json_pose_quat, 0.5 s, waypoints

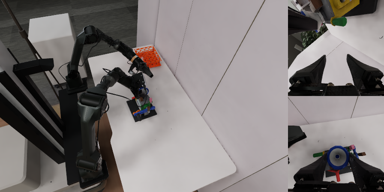R 369 -1 169, 64 -9 -77, -16 -99 -2, 60. L 456 103 178, 39 -86 -32, 41 48 -78, 60. Camera 134 -627 959, 22 58 -78, 93 -36 0
{"right": {"position": [0.369, -0.001, 0.169], "rotation": [0.020, 0.936, -0.080, 0.342], "gripper": 0.060}, "left": {"position": [0.456, 0.103, 0.178], "rotation": [0.288, 0.071, 0.810, -0.505], "gripper": 0.060}}

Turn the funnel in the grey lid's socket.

{"right": {"rotation": [0.030, 0.932, -0.108, 0.344], "gripper": 0.019}, "left": {"rotation": [0.287, 0.074, 0.810, -0.506], "gripper": 0.061}}
